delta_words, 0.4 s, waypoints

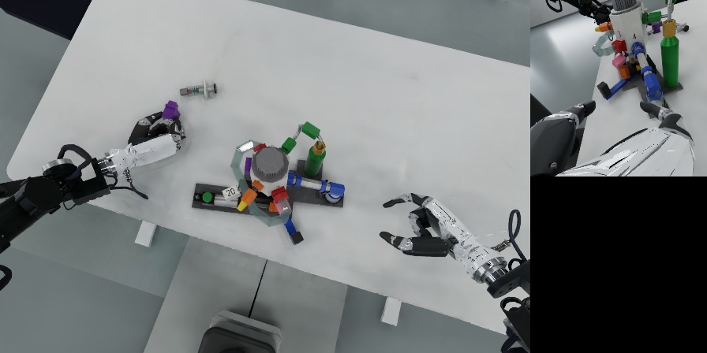R 199 631 101, -93 33 16, 26 28 92, 50, tips -1 94 197, -1 172 206, -11 117 143, -31 122 144, -48 129 144. L -228 733 346, 13 37 92, 94 24 -23, 25, tips 26 103 197, 28 160 206, 31 119 145, 50 121 142, 66 128 140. Camera 760, -2 96 27, 100 2 0

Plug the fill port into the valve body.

R right 0 tipaway 0 open 5t500500500i500500500 L right 1 up 33 near 1 tipaway 0 close 25t500500500r500500500
